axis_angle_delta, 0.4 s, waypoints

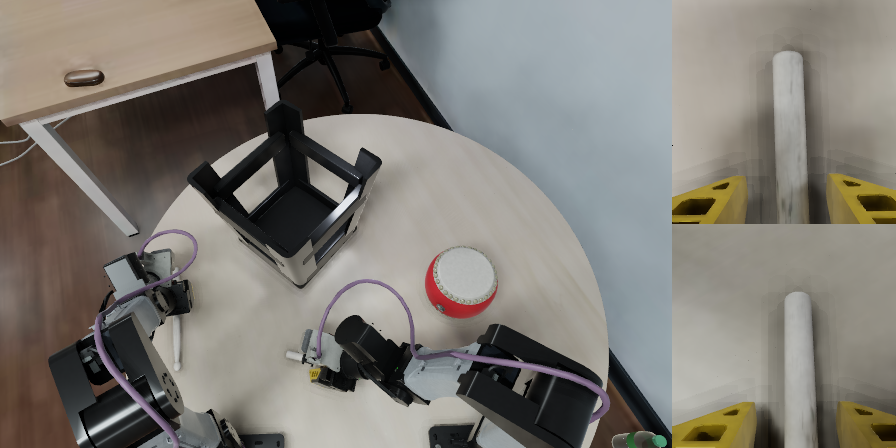R 160 68 13, 19 71 -68, 97 -26 0, 36. L 314 374 16, 50 8 -86, 15 -99 -1, 35. Camera -34 17 889, 50 0 -87, -4 -100 -2

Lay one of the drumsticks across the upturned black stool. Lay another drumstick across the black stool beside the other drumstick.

right position: 0.1 -0.2 -0.2; rotation: -0.88 -0.42 -0.20 0.4; gripper: 3.4
left position: -0.1 -0.1 -0.3; rotation: 0.43 -0.90 -0.05 0.1; gripper: 3.4
